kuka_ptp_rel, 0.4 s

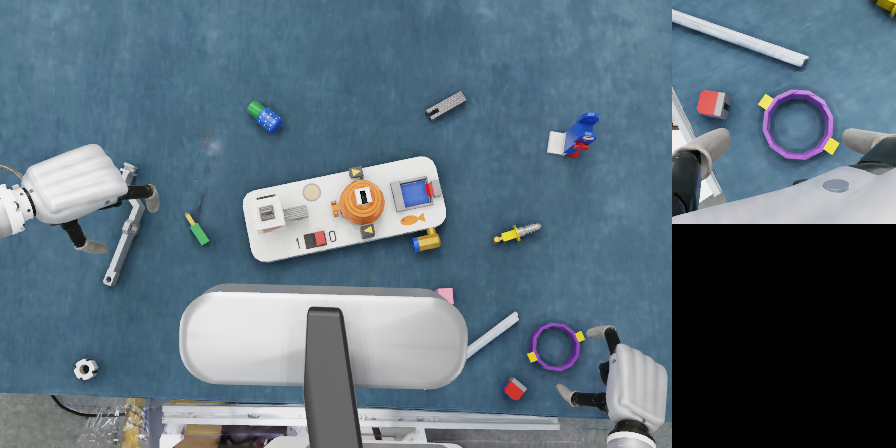R joints 1 -87 -22 -120 -63 106 -29, 159 -312 82, 28 49 -83, 85 -53 -3, 81, tips -4 75 142, -13 145 153, -14 79 81, -30 80 71, -46 83 61. L joints -18 -68 -64 -53 20 -73 92, 332 317 220, -44 -39 -81, 67 -74 -1, 70, tips 3 76 138, 18 140 150, 18 80 82, 34 81 71, 54 79 71. Camera 199 41 1120, 15 0 -99, 1 -100 0

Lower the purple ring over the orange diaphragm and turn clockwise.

R: PTP_REL {A1 -0.24, A2 -5.64, A3 4.26, A4 1.17, A5 4.55, A6 2.75, A7 -5.42}
R: GRIP(86.8)
L: PTP_REL {A1 0.04, A2 0.04, A3 -0.01, A4 -0.18, A5 -0.02, A6 0.11, A7 -0.04}
L: GRIP(75.7)
